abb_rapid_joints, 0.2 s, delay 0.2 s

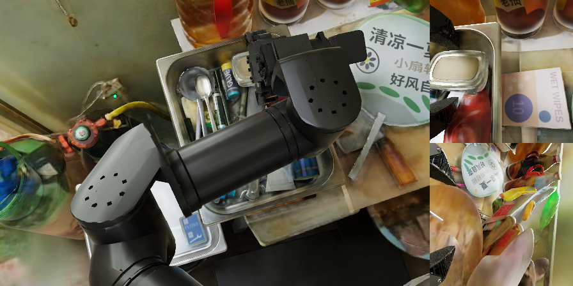R joints 23 -24 -71 -152 3 75 96, 267 -438 278, 75 32 -58, 39 -92 -2, 92. L joints -58 36 -83 -115 -32 78 -65, 495 124 46, 40 -1 -91, -91 2 -40, 74. Camera 167 290 757, 27 -8 -96, -24 -97 1
T_ROB_R: MoveAbsJ [22.6,-23.8,-70.8,-152.0,3.2,75.1,96.3], vmax, fine, tool0;
T_ROB_R: g_MoveTo 92.4;
T_ROB_L: MoveAbsJ [-58.3,35.8,-82.6,-114.8,-32.0,78.2,-65.3], vmax, fine, tool0;
T_ROB_L: g_MoveTo 73.5;

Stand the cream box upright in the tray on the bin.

T_ROB_L: MoveAbsJ [-58.1,36.1,-82.5,-115.1,-32.1,77.7,-65.3], vmax, fine, tool0;
T_ROB_L: g_MoveTo 45.2;
